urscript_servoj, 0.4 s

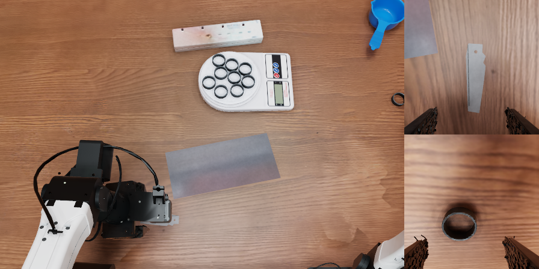R joints -31 117 83 -55 -1 -32, 323 -453 40, 1 -1 -100, 0 -100 1, 51. L joints -4 64 31 -56 23 86, 144 174 71, 0 -39 -92, -100 0 -1, 50. Camera 21 46 901, 33 1 -94, -2 -100 -1
servoj([-0.5423, 2.0460, 1.4459, -0.9595, -0.0188, -0.5646]) # right
rq_move(107) # right
servoj([-0.0694, 1.1118, 0.5448, -0.9729, 0.3943, 1.4945]) # left
rq_move(113) # left

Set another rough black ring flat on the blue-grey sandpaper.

servoj([-0.5366, 2.0682, 1.3715, -0.8837, -0.0169, -0.5596]) # right
rq_move(105) # right
rq_move(112) # left
